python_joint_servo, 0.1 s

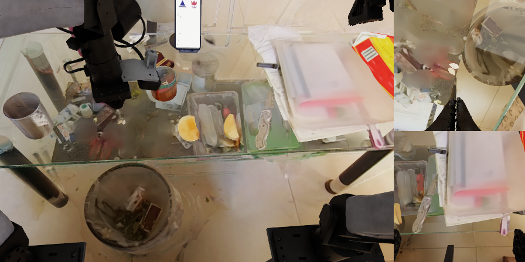R joints -14 77 99 -84 -5 -12, 275 -331 307, 48 -3 -88, -3 -100 1, 94. L joints -28 105 81 -65 0 48, 303 120 81, 1 -1 -100, -97 -23 -1, 4. Camera -82 0 558, 54 -8 -84, -8 -100 5
right.servo_j([-0.250, 1.340, 1.729, -1.464, -0.093, -0.202])
right.gripper.move(0.094)
left.servo_j([-0.486, 1.838, 1.419, -1.131, -0.002, 0.841])
left.gripper.move(0.004)

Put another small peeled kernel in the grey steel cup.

left.servo_j([-0.381, 1.723, 1.451, -1.299, 0.000, 1.014])
left.gripper.move(0.000)
